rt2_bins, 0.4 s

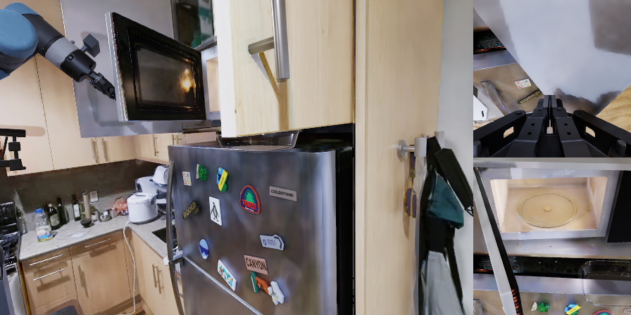R 369 103 93, 69 -22 -70, -30 -95 0, 1. Camera 102 -634 -3, 69 71 -13, 71 -70 -6

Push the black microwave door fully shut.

0 135 111 128 128 128 133 255
